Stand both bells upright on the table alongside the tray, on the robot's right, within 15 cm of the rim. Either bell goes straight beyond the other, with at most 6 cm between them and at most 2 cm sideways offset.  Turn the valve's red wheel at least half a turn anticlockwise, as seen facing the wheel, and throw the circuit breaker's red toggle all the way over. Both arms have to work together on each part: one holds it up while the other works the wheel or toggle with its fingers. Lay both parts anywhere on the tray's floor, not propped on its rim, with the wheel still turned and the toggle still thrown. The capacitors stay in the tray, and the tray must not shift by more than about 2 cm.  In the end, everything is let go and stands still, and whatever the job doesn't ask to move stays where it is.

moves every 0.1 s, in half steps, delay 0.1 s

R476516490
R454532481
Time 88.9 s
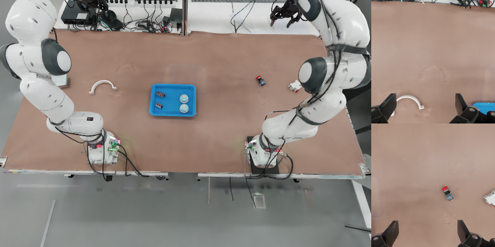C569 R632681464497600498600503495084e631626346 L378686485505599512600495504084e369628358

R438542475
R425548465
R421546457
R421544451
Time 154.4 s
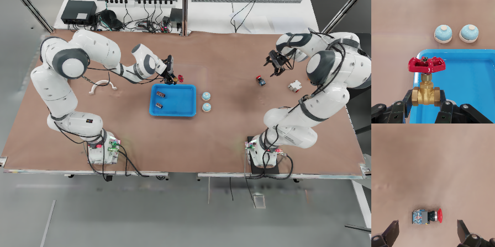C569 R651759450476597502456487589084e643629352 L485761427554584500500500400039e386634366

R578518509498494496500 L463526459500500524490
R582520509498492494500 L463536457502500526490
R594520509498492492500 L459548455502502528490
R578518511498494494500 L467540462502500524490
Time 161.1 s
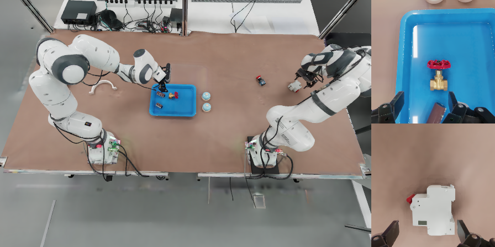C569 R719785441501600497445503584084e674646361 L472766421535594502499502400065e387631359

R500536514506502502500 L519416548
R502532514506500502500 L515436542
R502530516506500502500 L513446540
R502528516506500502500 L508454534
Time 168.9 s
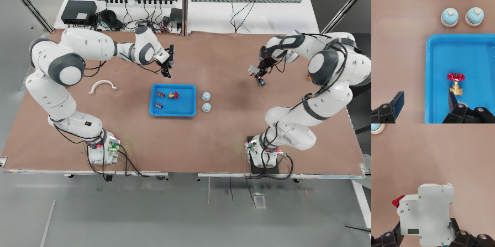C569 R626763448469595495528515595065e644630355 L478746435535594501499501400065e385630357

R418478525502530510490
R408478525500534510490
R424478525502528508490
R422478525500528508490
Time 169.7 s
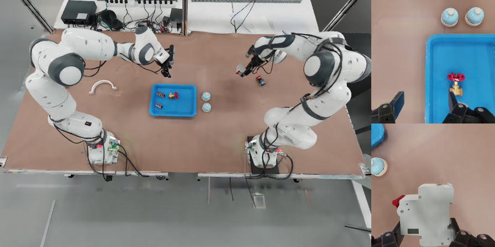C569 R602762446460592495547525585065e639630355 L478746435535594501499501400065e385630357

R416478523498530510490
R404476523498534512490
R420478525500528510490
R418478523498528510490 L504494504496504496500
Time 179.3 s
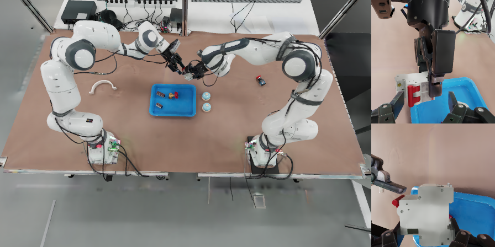C569 R504753433430571500571570500065e619640373 L499743436566566462474473407065e385646382

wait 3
L502498500
L500498500500500500490
L500496500500500500490
L498496500500500500483
L496494498498500500493
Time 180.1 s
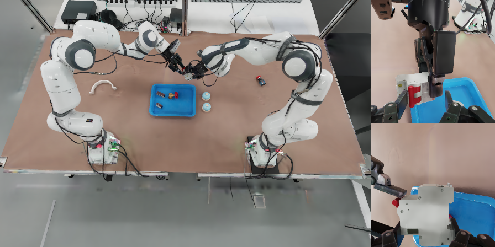C569 R504753432430571500571570500065e619640373 L499743437566566463474473407055e385646382

L496492496498500500486
L496492492498502500493
L498492490498502500485
R502500504 L500494486498502500492
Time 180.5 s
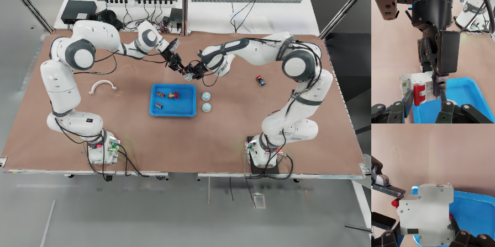C569 R504753432429571499571571500065e619640373 L498743438566566464475474407040e384646382

R502500504 L502494484498502500486
R502500506 L504496480496504500493
R502500506 L504496480496504500494
R502500506 L504496478
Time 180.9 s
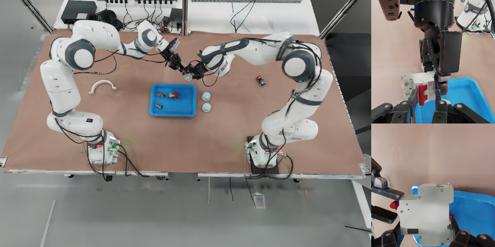C569 R504753432429571499571571500065e619640373 L498743439566566464475474407026e384646382

R502500506 L504496478
R502500504 L504498478
R502500504 L502498478
R502500504 L502498478
R502500504 L502498480
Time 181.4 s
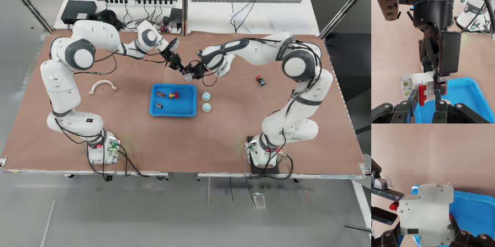C569 R504753432430571499571570500065e619640373 L498743438566566464475474407026e384646382

R502500504 L502498484
R500498506 L502498486
R500498506 L502498490
R498496504 L502500494
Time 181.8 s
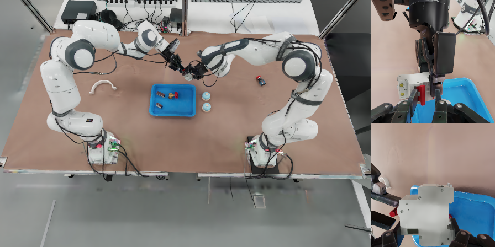C569 R504754432430571500571570500065e619640373 L499742436566565462473473408026e384646382

R498496502
R498496502
R498496502
R498496502
R498496502 L486486506
R498496502 L470470514
R498496502 L446454523502500500515
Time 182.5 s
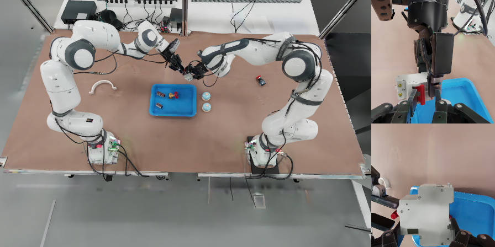C569 R504754432430571500571570500065e619640373 L498742436566565461473472408026e384645382

R498498502 L422444531502498500515
R498500494 L419448539504496500514
R496508482 L401460541506494502523
R496510476496496500490 L391472536506494502521
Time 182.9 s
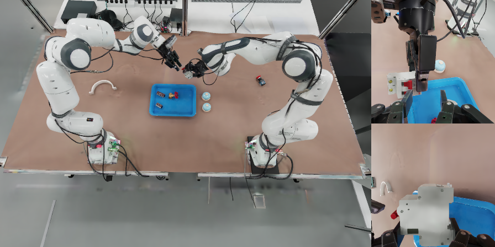C569 R504752435429571502571571500065e619640373 L491734437565563459471471409042e381642379

R496510476496496500490 L390482532506494502520
R493516456496496488490 L386484530506494502529
R491522440496498478490 L382482528506492504522
R493520436500498472490 L388484526508492504521
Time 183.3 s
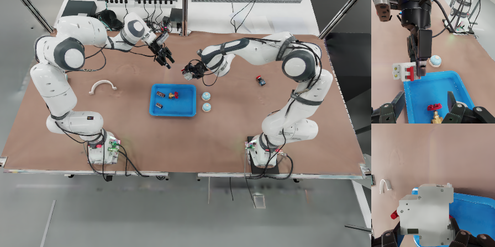C569 R503754431431572499572569499065e617640371 L479731438565563458470470409074e377638375

R497516426501500462490 L414488525508492504509
R503510420505500454490 L440494523508492504500
R511500434507502460490 L462498523508494502500
R511498428507502458490 L474502522506494502500
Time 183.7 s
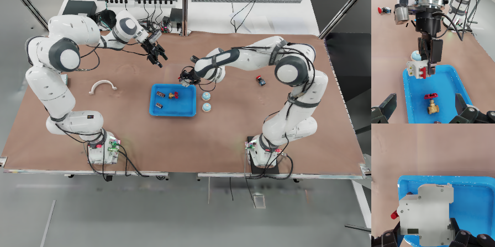C569 R499759419445584497584555498065e608638365 L471729438565563459471471409084e374636371

R515500426507500456490 L474502526506494502500
R521502442505500462490 L474502528506494502500
R515506438505500462490 L476500526506494502500
R513508432505500458490 L482500522506496502500
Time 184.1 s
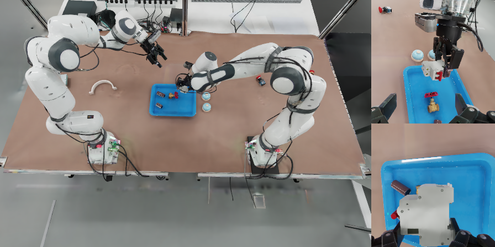C569 R497761408462592498592538500065e602636356 L469729439566564460472471408084e374635371

R515506446503502464490 L490500512
R505508442503502464490 L498502504
R499512442505500462490 L502504500
R499512454505500464490 L502504498
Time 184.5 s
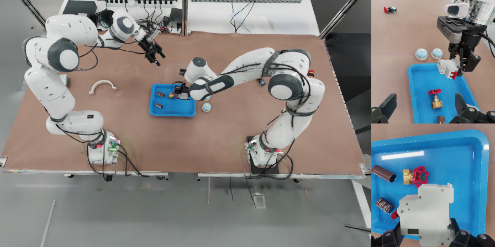C569 R498764396481598498598519499065e598635351 L468729441566565462473473407084e374635370

R493532460506500468490 L502504498
R490554466504498470490 L504502498
R490572472504498472490 L504502498
R490588488504498478490 L504502498
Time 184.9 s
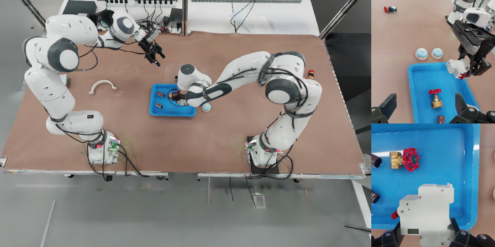C569 R498768386496600499600504499065e593637349 L468729441566565462473473407084e374635370

R490590504504500486490
R494580516504500492490
R494568522504498496490
R492554524506498498490
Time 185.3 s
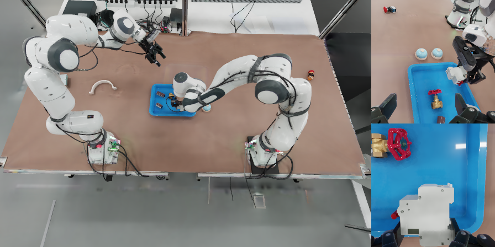C569 R498780384501600498600499499065e586643352 L468729441566565462473473407084e374635370

R490542520506498498490
R490532518506498500490
R490526516506498500490
R492524516506498500490
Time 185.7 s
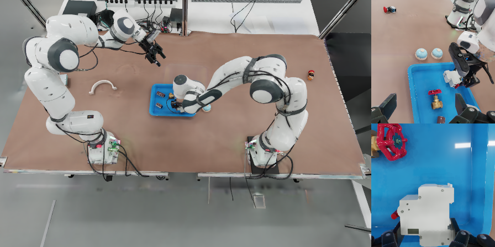C569 R498785384502600497600498499065e584646354 L468729441566565462473473407084e374635370

R492526516506498500490
R492526516506498500490
R492526516506498500490
R492526516508498500490
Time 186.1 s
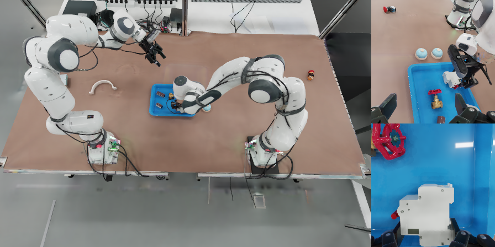C569 R498788384502600497600498499065e583647355 L468729441566565462473473407084e374635370

R492520518508498500490
R492514516506498500490
R492510516506498500490
R492508516506498500490
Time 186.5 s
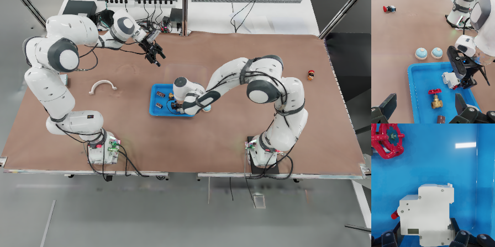C569 R498789384502600498600498499065e582648355 L468729441566565462473473407084e374635370

R494508516506498500490
R494508516506498500490
R496508514
R496506508
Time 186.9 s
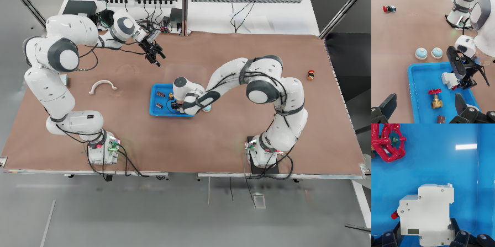C569 R497790386502600500600498499065e581648355 L468729441566565462473473407084e374635370

R498504504
hold
hold
hold
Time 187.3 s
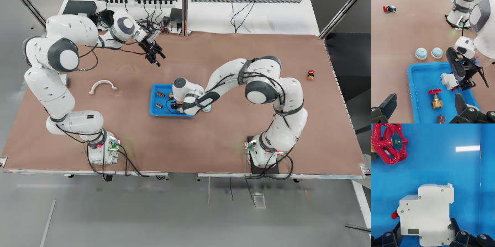C569 R497790386502600500600498500065e581649355 L468729441566565462473473407084e374635370

hold
R502498500500500500519
R502498500500500500519
R502498500500500500519
R502498500500500500515
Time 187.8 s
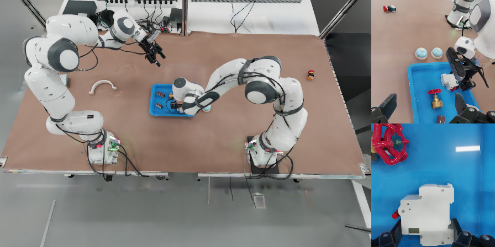C569 R496790387501600501600499500081e581649355 L468729441566565462473473407084e374635370

hold
R504500498
R504500498
R504500498
R504500498
R504500498
R504500498
R504500498
R504474492
R504450488
R504410478
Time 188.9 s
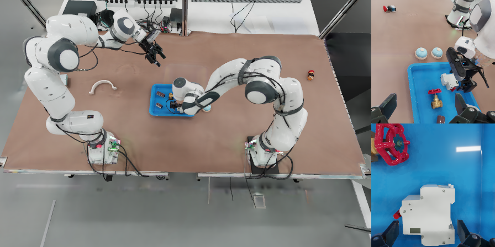C569 R496789387501600501600499500084e582647354 L468729441566565462473473408084e374635370

R508376468
R509354462
R513344460
R518344466
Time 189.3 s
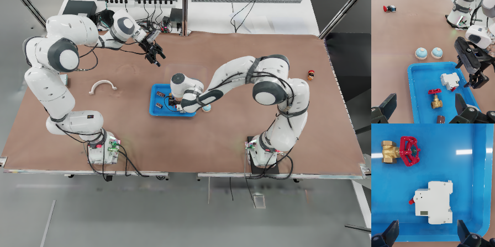C569 R494771385501600503600499500084e588641349 L468729441566565462473473408084e374635370

R520350474494502498500
R518398480492500498500
R514444484492498500500
R508482484490498500500
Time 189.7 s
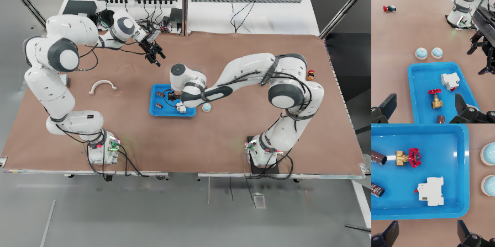C569 R496752384502600505600498498084e595634344 L468729441566565462473473407084e374635370

R504504484490496500500
R504508484490496500500
R502506484490496500500
R500502488492496500500
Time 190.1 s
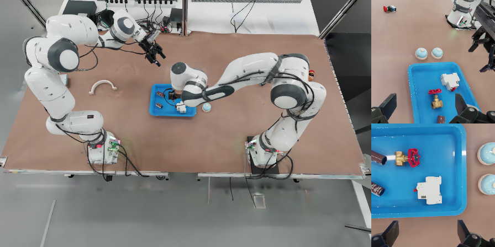C569 R497752383502600503600498498084e596633343 L468729441566565462473473407084e374635370

R498500492494496500500
R498500496
hold
hold
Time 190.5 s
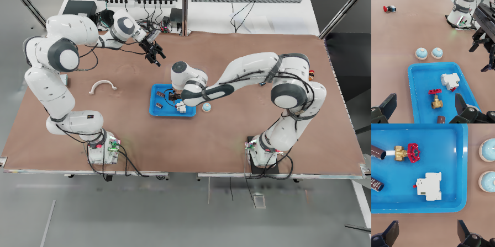C569 R497753381502600500600498500084e597633343 L468729441566565462473473407084e374635370

hold
hold
hold
hold
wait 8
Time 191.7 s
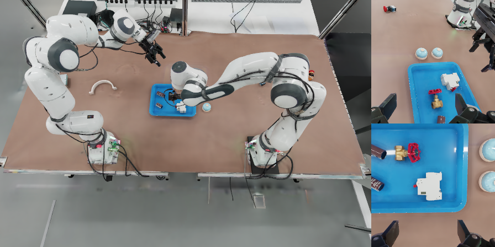C569 R497752382502600500600498500084e596633343 L468729441566565462473473407084e374635370

hold
hold
hold
hold
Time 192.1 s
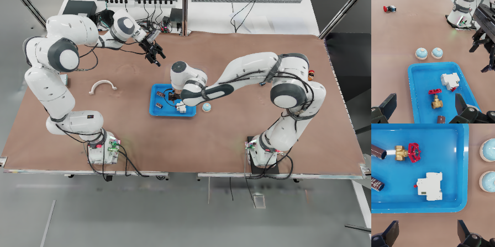C569 R497753382502600500600498500084e596634344 L468729441566565462473473407084e374635370

hold
hold
hold
hold
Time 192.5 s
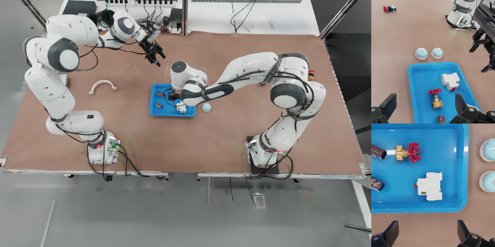C569 R497753382502600500600498500084e596634344 L468729441566565462473473407084e374635370

done
